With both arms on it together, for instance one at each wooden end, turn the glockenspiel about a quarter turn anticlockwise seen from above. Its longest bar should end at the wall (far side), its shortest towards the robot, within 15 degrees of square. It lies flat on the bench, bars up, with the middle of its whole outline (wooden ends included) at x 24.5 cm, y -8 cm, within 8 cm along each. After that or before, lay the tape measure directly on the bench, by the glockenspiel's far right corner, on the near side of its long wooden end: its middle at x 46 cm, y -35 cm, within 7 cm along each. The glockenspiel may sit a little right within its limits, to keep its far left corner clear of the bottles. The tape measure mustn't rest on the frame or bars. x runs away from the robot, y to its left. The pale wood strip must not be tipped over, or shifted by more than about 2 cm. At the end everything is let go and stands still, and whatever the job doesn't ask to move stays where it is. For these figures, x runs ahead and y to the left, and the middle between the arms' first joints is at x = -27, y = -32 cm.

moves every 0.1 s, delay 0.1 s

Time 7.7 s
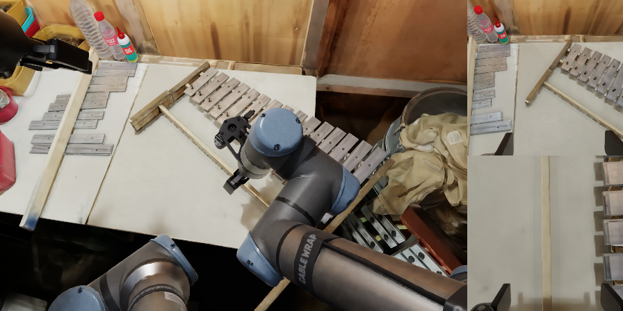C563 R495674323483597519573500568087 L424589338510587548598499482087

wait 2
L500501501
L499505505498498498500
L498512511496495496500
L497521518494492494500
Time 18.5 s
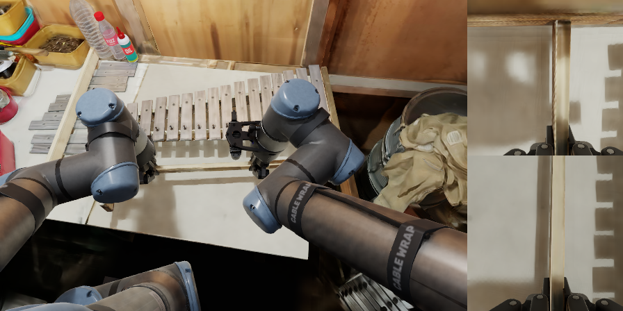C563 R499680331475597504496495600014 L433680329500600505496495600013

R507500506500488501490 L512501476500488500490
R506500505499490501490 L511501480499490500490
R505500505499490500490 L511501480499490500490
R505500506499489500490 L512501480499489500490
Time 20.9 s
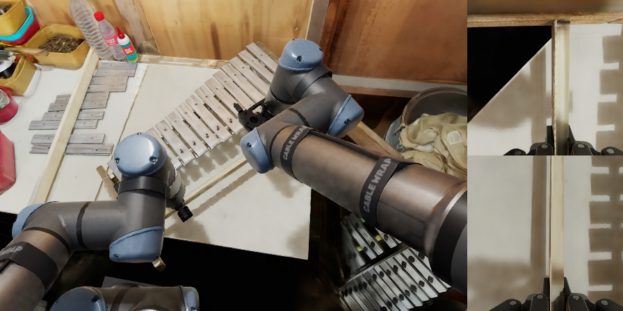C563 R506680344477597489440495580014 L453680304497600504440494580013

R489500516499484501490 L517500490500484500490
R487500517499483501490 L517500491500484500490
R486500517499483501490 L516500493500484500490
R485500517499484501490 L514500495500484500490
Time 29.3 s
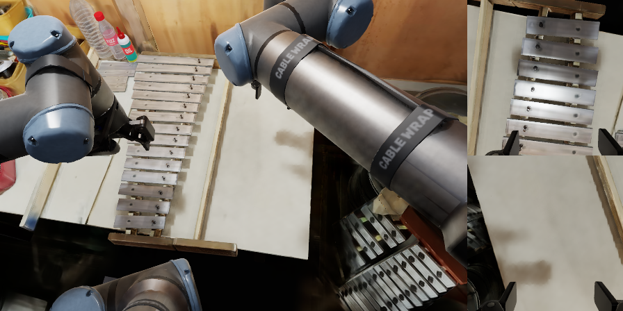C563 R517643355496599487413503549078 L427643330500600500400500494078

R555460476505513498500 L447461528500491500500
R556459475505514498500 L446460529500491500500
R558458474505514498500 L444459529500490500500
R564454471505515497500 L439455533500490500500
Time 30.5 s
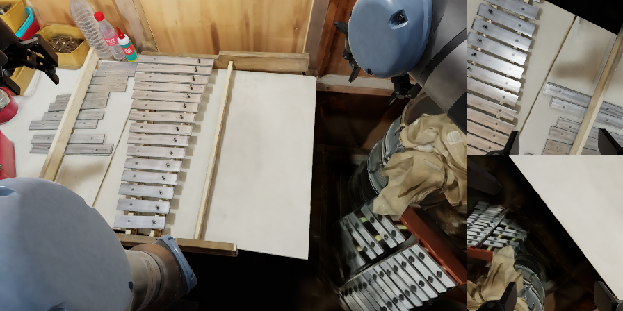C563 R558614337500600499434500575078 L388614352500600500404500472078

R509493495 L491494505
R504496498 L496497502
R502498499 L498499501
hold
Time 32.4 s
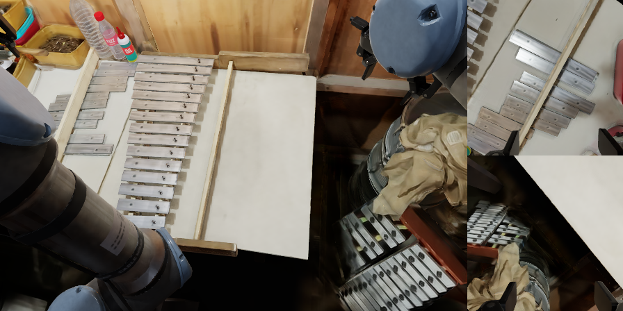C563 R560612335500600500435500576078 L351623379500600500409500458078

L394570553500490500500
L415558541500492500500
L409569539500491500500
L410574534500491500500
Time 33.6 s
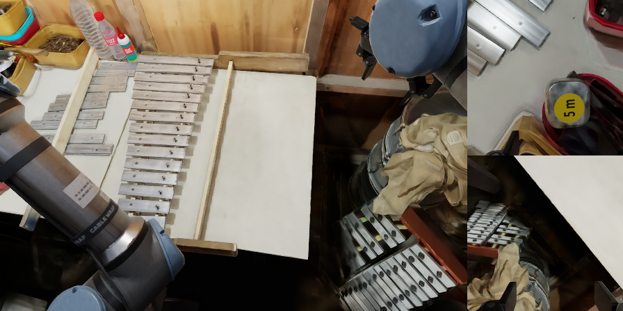C563 R560612335500600500435500576078 L300662402500600500418500442078

L498501501
hold
hold
hold
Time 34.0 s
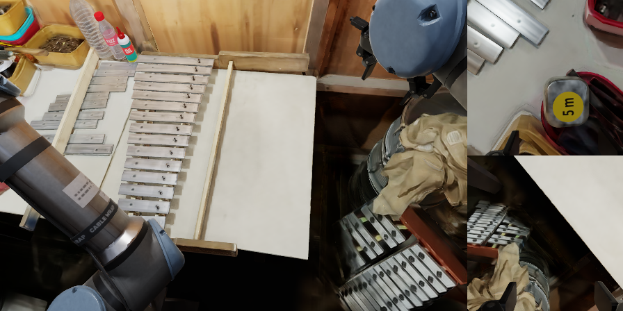C563 R560612335500600500435500576078 L300663402500600500418501442078

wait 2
L501504495499499500493
L501508490499499500493
L501511486499499500493
L500512482
L500512481
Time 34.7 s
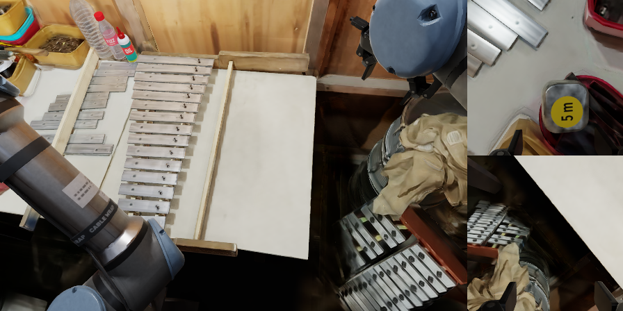C563 R560612335500600500435500576078 L300665400501600500419500442071

L500512482
L500515486
L500517490
L500520494
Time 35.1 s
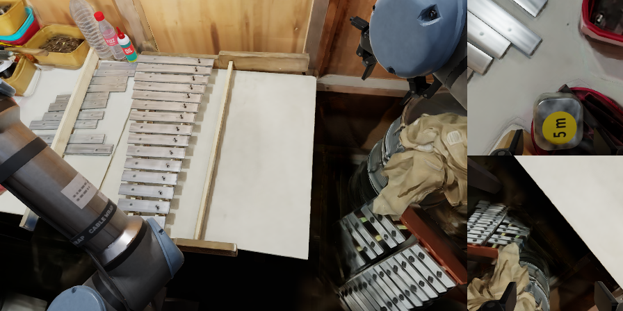C563 R560612335500600500435500576078 L300669396501600500419500442070

L500521497
L500520498
L501517499
L501512499
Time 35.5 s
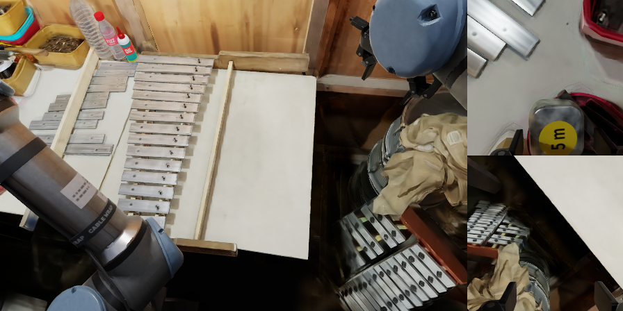C563 R560612335500600500435500576078 L300673395500600500419500442070

L501507499500500500460
L501504499500500500460
L501503499500500500460
L500502499
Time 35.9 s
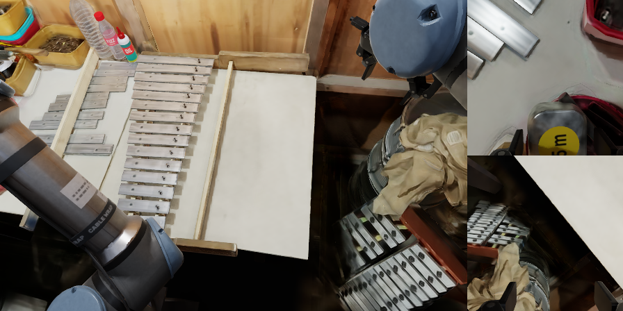C563 R560612335500600500435500576078 L300675395500600500419500442063

L500501499500500500460
L501498498500500500460
L501498498500500500460
L501498498
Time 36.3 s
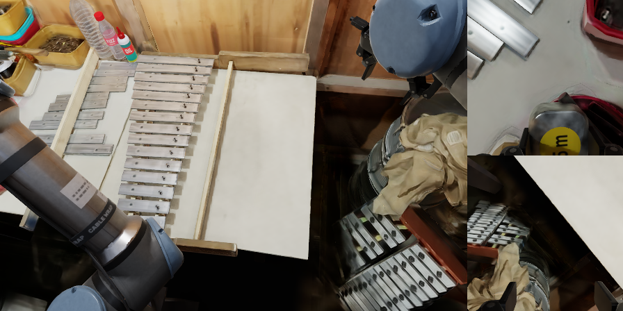C563 R560612335500600500435500576078 L300675395500600500419500442056

L501498499
L501498499
hold
L501484499
L500470500
L510451497500501500490
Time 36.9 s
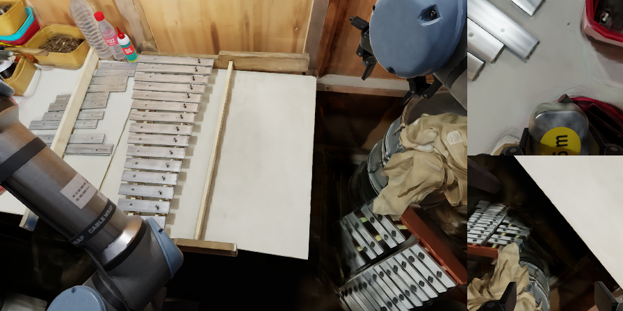C563 R560612335500600500435500576078 L300674395501600500419500442056

L520436495500502501490
L538433490500504501490
L553434487500506501490
L564439483500507500490
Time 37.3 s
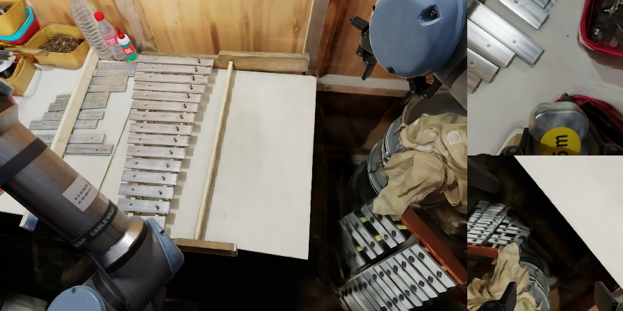C563 R560612335500600500435500576078 L306659393500600500418500443056

L553456486500506500490
L556457485500506500490
L559458484500506500490
L565454482500506500490
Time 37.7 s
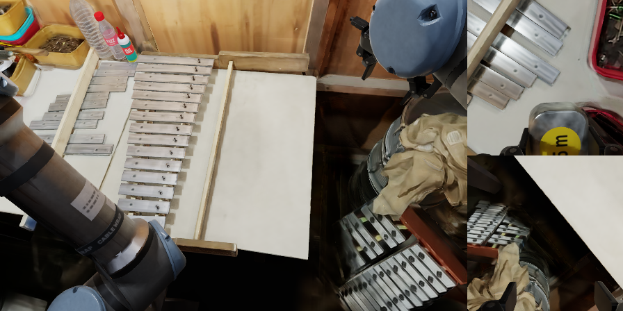C563 R560612335500600500435500576078 L318648390500600500415500447056

L571450481500507500490
L556461485500506500490
L558460485500506500490
L556461485500506500490
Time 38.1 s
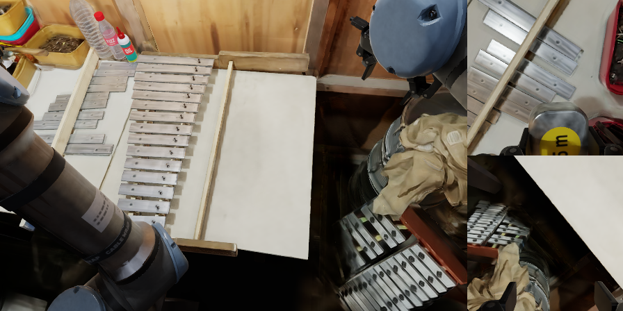C563 R560612335500600500435500576078 L333637385500600500412500452056

L559459484500506500490
L546468488500505500490
L532478492501503500490
L518487495
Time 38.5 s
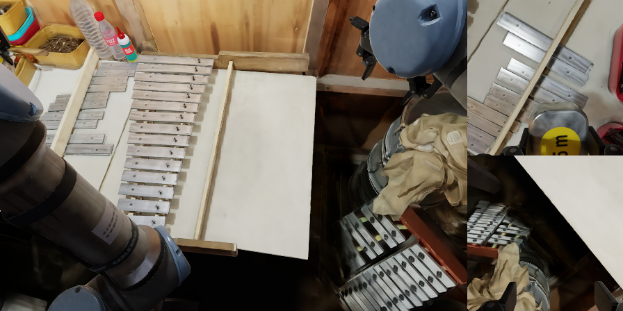C563 R560612335500600500435500576078 L346629382500600499410500456056

L509494498
L504497499
L502498500
hold
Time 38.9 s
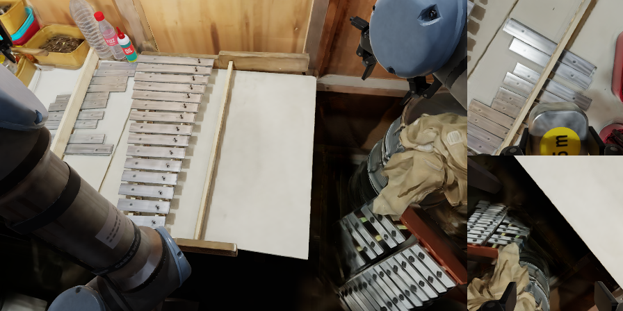C563 R560612335500600500435500576078 L349626381500600500410500457056

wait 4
L504502505499501500490
L517507516499504501490
L538515534499508501490
L565525553499514501490
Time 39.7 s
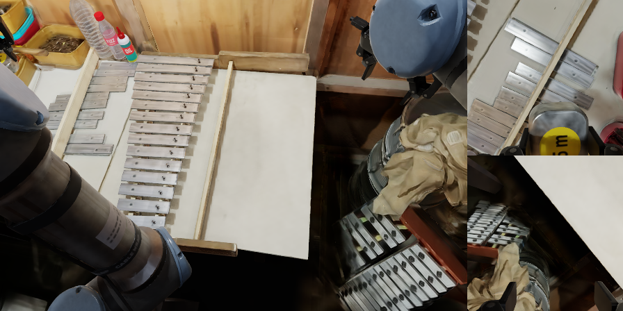C563 R560612335500600500435500576078 L351626382500600500409500458056

L596535571499519502490
L583530559499516501490
L609538567499520502490
L584529548499515501490
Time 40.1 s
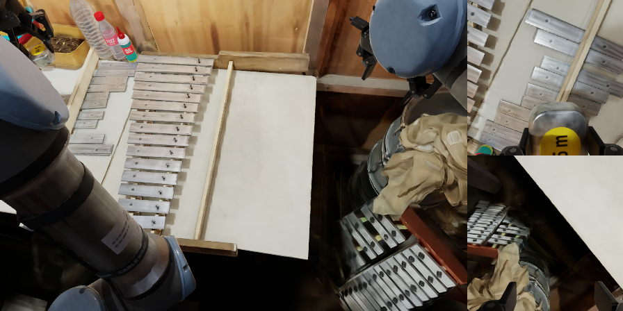C563 R560612335500600500435500576078 L371634398499600499404499471056

L615538556499519502490
L591530541499515502490
L628541547499520502490
L601532535499516502490
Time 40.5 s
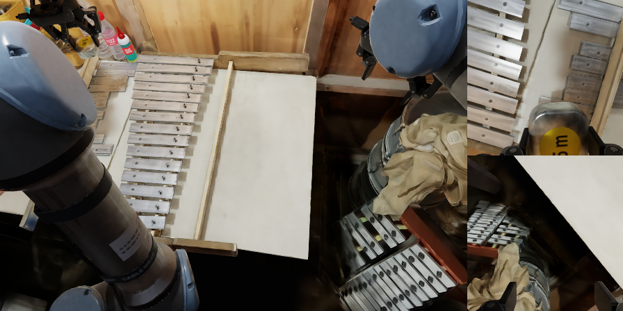C563 R560612335500600500435500576078 L396641410497600499401497485056

L640544537499521502490
L610535526499516502490
L648546524500521502490
L615536515500517502490
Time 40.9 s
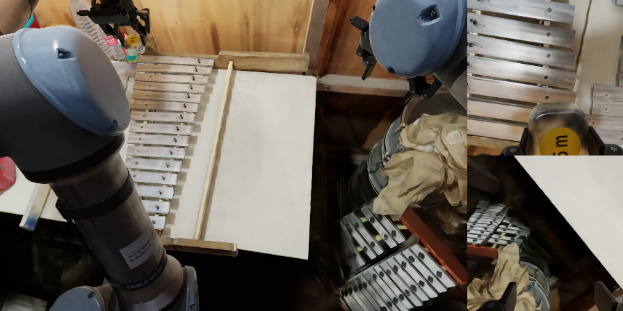C563 R560612335500600500435500576078 L425650418496600499400496501056

L651547509500522502490
L617537503500517502490
L650547494500521502490
L615536492500516502490
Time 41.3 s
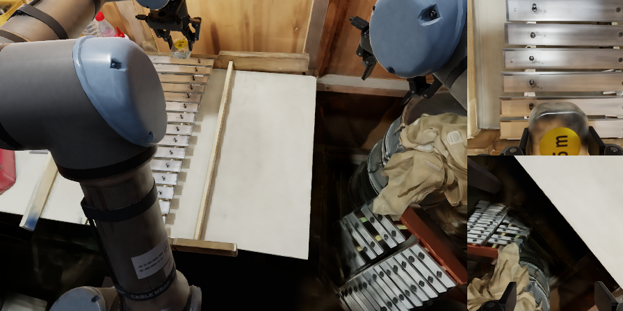C563 R560612335500600500435500576078 L457660420494600500402494517056

L642545480500519502490
L608535482500515502490
L629542470500518502490
L597532475500513502490
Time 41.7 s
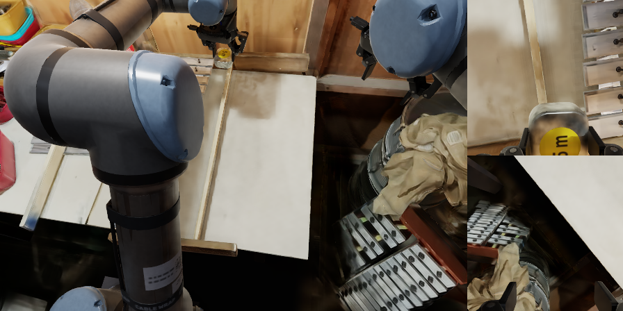C563 R560612335500600500435500576078 L484668417493600501405493529056

L612538465501515502490
L614539459501516502490
L590532466501513501490
L583530465501512501490
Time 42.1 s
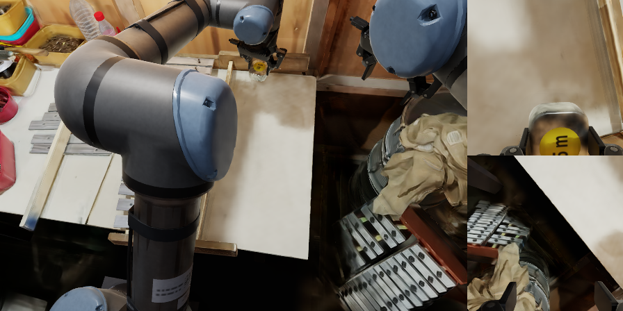C563 R560612335500600500435500576078 L511677409492600503409491541056

L562523471500509501490
L543516479500506501490
L526511487500504501490
L514507493
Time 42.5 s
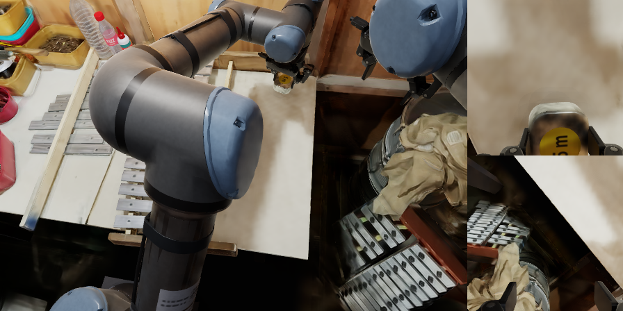C563 R560612335500600500435500576078 L528682401491600504413490549056

L506504497
L503503499
L501502499
hold
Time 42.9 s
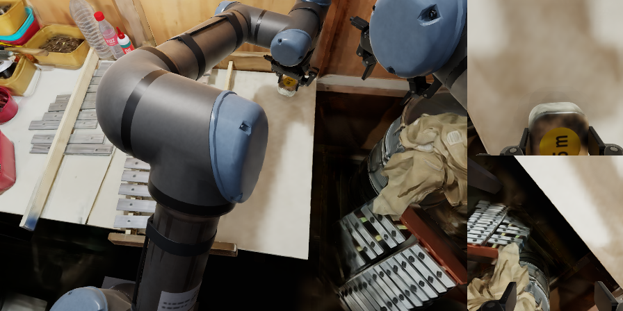C563 R560612335500600500435500576078 L530683400491599504414490550056

hold
L499504500
L499506500
L499508500
L499509500
L499508500
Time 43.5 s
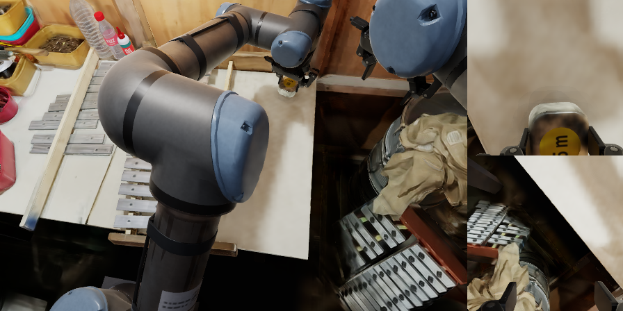C563 R560612335500600500435500576078 L530684400491599504414490550056

L499508500
L499507500
L499507500
L499506500
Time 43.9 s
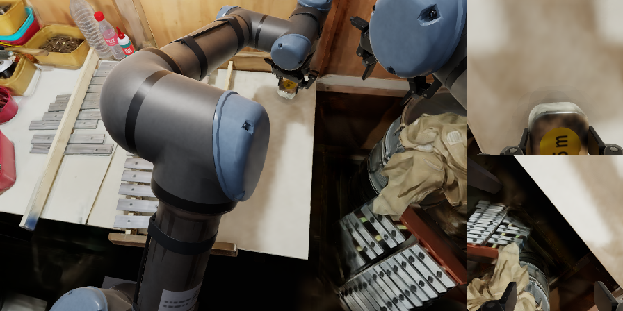C563 R560612335500600500435500576078 L530686400491599504414490550056

L499506500
L499505499
L499505499
L499505499
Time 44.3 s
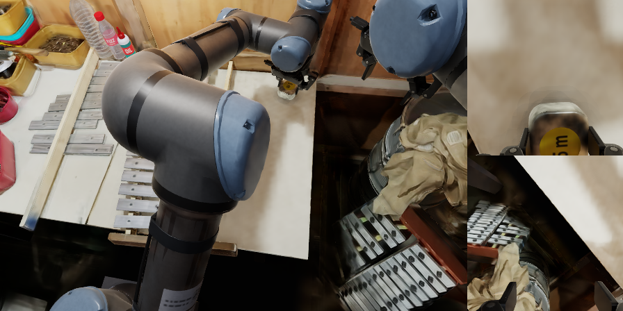C563 R560612335500600500435500576078 L530688400491599504414490550056

L499505500
L499505500
L499504500
L499504500
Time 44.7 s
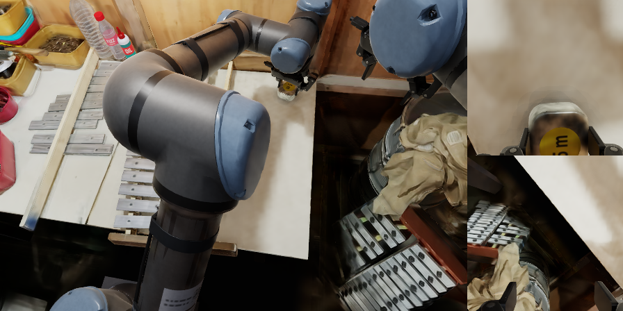C563 R560612335500600500435500576078 L530689400491599504414490550056

L499504500
L499504499
L499504499
L499503499
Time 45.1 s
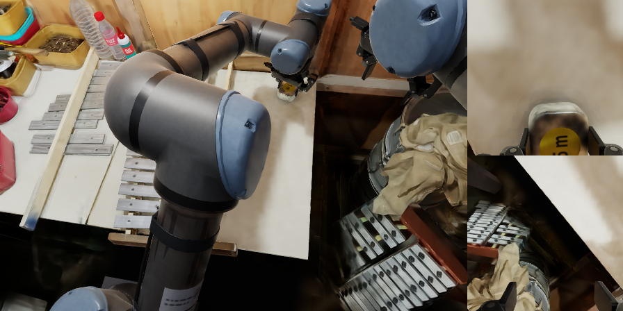C563 R560612335500600500435500576078 L530690400491599504414490550056

L499502500
hold
hold
hold
L499500500500500500519
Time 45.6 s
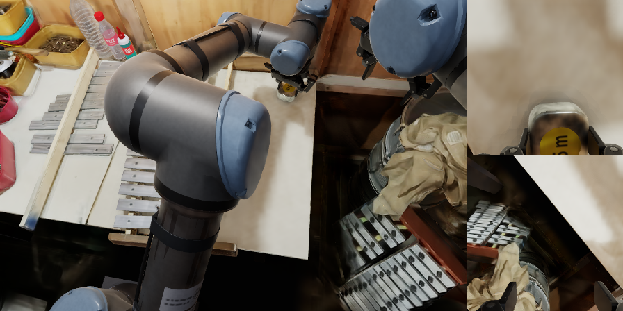C563 R560612335500600500435500576078 L530690400491599504414490550056

L499500500500500500519
L499500500500500500519
L499500499500500500519
L500500500500500500516
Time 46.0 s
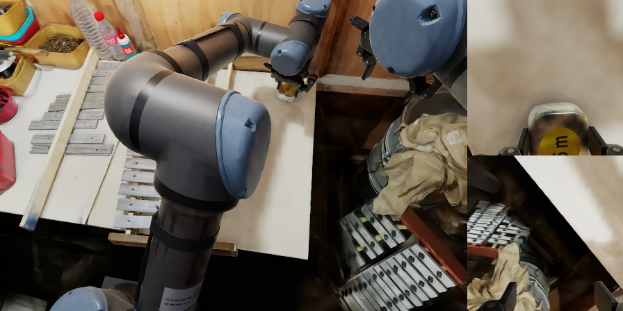C563 R560612335500600500435500576078 L530690400491599504414490550075

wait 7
L500486499
L500473499
L500454499
L500439500
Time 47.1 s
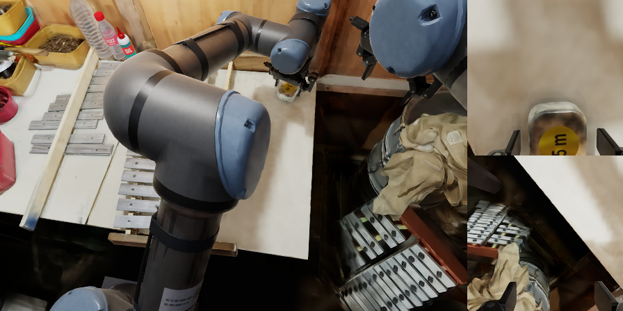C563 R560612335500600500435500576078 L530687400491599504414490550075

L499429498
L497424496499500499500
L492424488498500496500
L488425480497500493500
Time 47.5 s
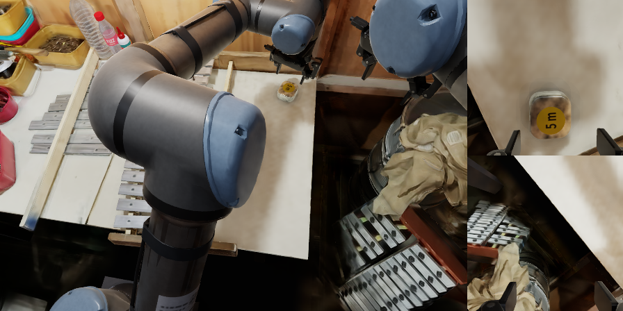C563 R560612335500600500435500576078 L530670400491600504414490550075

L484433476496500492500
L483441473496500491500
L486459478497500493500
L490473485498500495500
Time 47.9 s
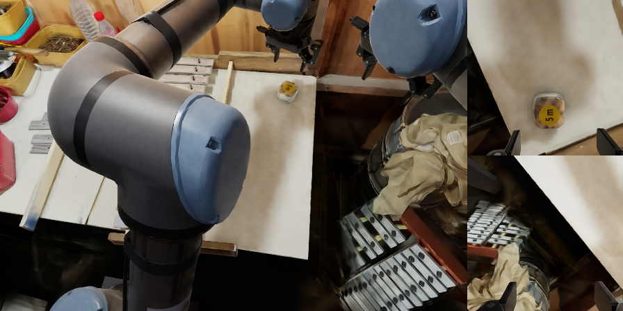C563 R560612335500600500435500576078 L527656395497600501413497550075

L494485491
L497493495
L498497498
L498499499
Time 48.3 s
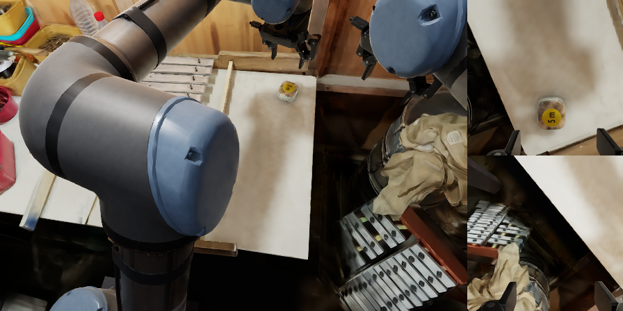C563 R560612335500600500435500576078 L525651392500600500413500550075

hold
hold
hold
hold
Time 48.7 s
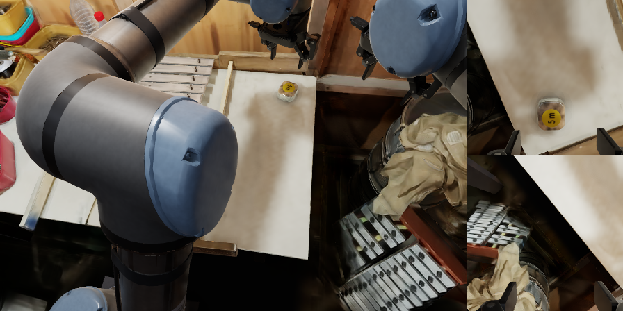C563 R560612335500600500435500576078 L525651392500600500413500550075

hold
hold
hold
hold
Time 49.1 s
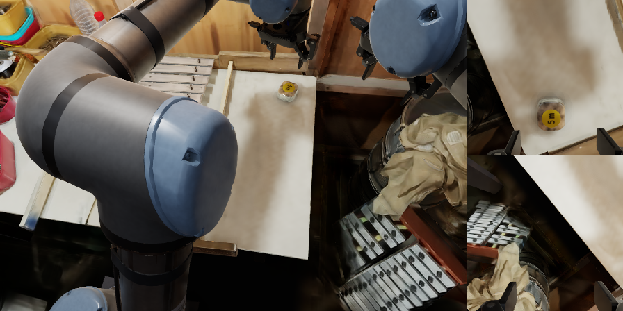C563 R560612335500600500435500576078 L525651392500600500413500550075

hold
hold
hold
hold
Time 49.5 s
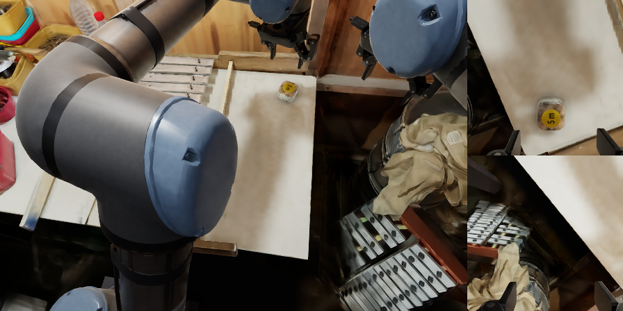C563 R560612335500600500435500576078 L525651392500600500413500550075

hold
hold
hold
hold
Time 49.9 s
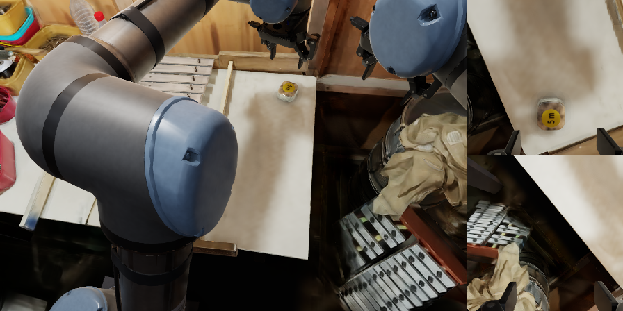C563 R560612335500600500435500576078 L525651392500600500413500550075

done
